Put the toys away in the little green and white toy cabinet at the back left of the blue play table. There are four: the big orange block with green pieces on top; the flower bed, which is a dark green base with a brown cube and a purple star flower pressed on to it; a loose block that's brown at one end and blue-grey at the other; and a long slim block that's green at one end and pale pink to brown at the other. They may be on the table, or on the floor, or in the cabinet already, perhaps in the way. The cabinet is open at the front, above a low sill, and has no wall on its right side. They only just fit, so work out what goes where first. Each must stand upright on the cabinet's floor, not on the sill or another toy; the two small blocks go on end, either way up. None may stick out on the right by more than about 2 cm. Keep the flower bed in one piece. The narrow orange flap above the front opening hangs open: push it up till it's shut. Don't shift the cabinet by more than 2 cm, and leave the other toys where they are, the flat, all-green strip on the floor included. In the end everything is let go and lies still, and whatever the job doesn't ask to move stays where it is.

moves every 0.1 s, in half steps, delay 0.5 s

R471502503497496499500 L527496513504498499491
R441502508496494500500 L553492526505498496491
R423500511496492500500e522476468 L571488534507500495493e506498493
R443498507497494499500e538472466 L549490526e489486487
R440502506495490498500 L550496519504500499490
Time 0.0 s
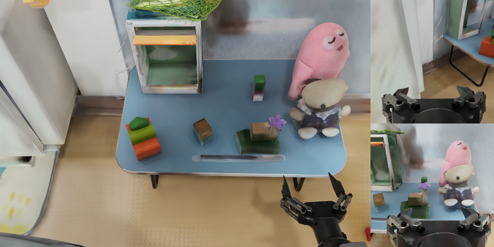C557 R557687336496528596600501504097e508668189 L357684350545557568583501444097e363663221

R433500509496490500500 L560494528506498498491
R423500511496490500500e527484485 L573490534507498495493
R445500508497494499500e537482484 L552490523505500496500e500500500
R438502507496492500494 L550490523505500496491e492496497
R432502507495492498494 L558494527506500498491
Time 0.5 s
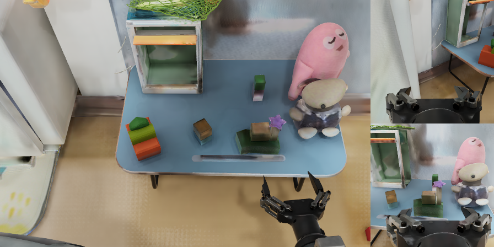C557 R545688338493532595600500508097e511664184 L368682356545553571584501446086e365664220

R420498510496490500500e523494499 L572488532507500495493
R443498507498494501500e530494499 L550492523506498498500
R440500506496492500500 L550490523506498498491e493498503
R432502507493490498500 L558490529507498495491e487498505
R423496511496490500500 L573492527507502495493
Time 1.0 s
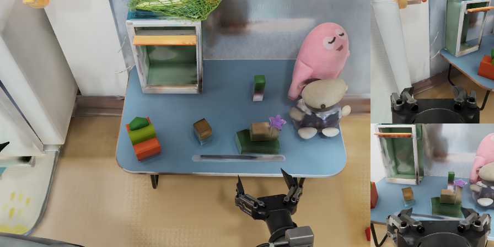C557 R531689340488536593599499513095e516662182 L381681363545549575585501448074e368666221

R445496508498494501500 L553494520
R443498507498494501500e521504511 L550490523506500498491
R435500510496492500500e526508518 L557490531506496498491e492506518
R419500508495488498500 L573488534507498495493e487506522
R445498507497494499500 L553492520
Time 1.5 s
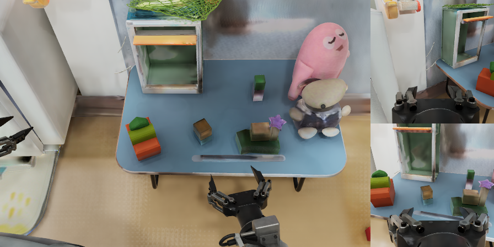C557 R515690341482540590598499520092e520662183 L396679370545543578586501450062e370668224

R442498505498494501494 L551492521505500496491
R435500508496492500494e509518529 L557492529507498495491
R423498511496490500500e512522536 L571492533507500495494e495510532
R443498507497492499500 L547494522505500496500e472500526
R443502507496494500500 L550496519504500499490
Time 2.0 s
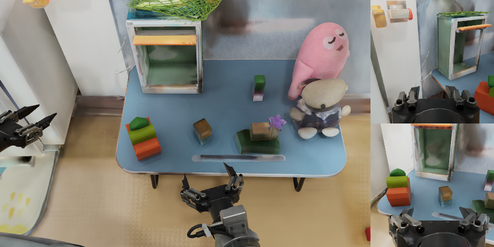C557 R500691343478544587597499525092e523664187 L409677377545538581587502451053e370671228

R438504511496494500500 L558496529506498498490
R426502514496492501500e508522542 L572490532507498495493e510516543
R447504508496494501500e546510540 L549496522e487506533
R462514517497494499500 L551496521503500497491
R469526529496496495500e585506585 L557494529505498496491
